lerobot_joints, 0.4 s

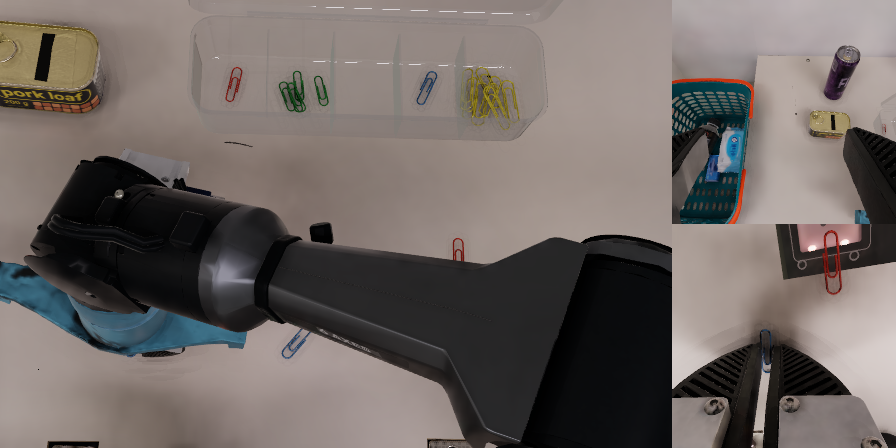R joints 65 117 -83 1 57 76, 160 90 13, 1 9 -100, -17 -98 -9, 6. L joints -1 42 -69 0 68 0, 213 290 338, 80 0 -60, 1 -100 2, 94. Camera 7 -11 699, 34 -7 -94, -1 -100 7
{"right_j1.pos": 65.0, "right_j2.pos": 116.6, "right_j3.pos": -82.8, "right_j4.pos": 1.2, "right_j5.pos": 56.5, "right_j6.pos": 76.2, "right_grip.pos": 7, "left_j1.pos": -0.8, "left_j2.pos": 42.3, "left_j3.pos": -68.9, "left_j4.pos": -0.3, "left_j5.pos": 68.3, "left_j6.pos": 0.2, "left_grip.pos": 100}

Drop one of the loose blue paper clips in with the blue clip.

{"right_j1.pos": 59.7, "right_j2.pos": 106.5, "right_j3.pos": -77.2, "right_j4.pos": -2.9, "right_j5.pos": 60.6, "right_j6.pos": 71.3, "right_grip.pos": 2, "left_j1.pos": -0.8, "left_j2.pos": 42.3, "left_j3.pos": -68.9, "left_j4.pos": -0.3, "left_j5.pos": 68.3, "left_j6.pos": 0.2, "left_grip.pos": 100}
